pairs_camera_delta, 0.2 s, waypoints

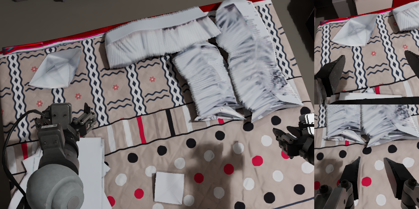R 282 58 1016, -24 -24 94, 96 -17 21, 34. L -206 6 1045, -10 -48 87, 99 -9 6, 80. Camera 1137, 0 -34 -94

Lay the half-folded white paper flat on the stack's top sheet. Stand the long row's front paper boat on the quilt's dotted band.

R: position x=-5 y=-6 z=+9 rotation rx=-3.5 ry=+1.6 rz=+3.7 grip=-1 | L: position x=+27 y=+16 z=-1 rotation rx=-4.7 ry=+0.3 rz=+2.0
